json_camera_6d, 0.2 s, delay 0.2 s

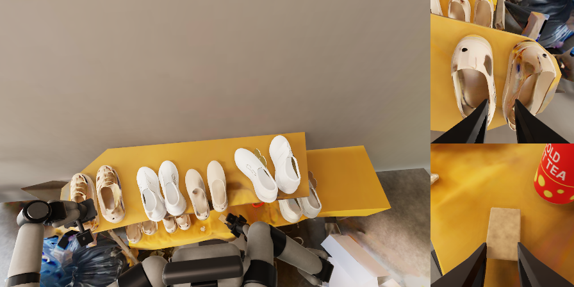R 69 429 1238, -65 -3 76, 50 -76 40, 29. L -478 272 849, -13 40 91, -88 37 -29, 26. Camera 1313, -2 -47 -88
{"right": {"position": [0.069, 0.429, 1.238], "rotation": [-0.568, -0.645, -0.512, 0.504, -0.764, 0.403], "gripper": 0.029}, "left": {"position": [-0.478, 0.272, 0.849], "rotation": [0.448, 0.841, -0.304, -0.884, 0.367, -0.288], "gripper": 0.026}}

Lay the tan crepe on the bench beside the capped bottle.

{"right": {"position": [0.069, 0.429, 1.238], "rotation": [-0.562, -0.645, -0.518, 0.501, -0.764, 0.407], "gripper": 0.052}, "left": {"position": [-0.478, 0.272, 0.849], "rotation": [0.449, 0.840, -0.303, -0.884, 0.368, -0.288], "gripper": 0.027}}
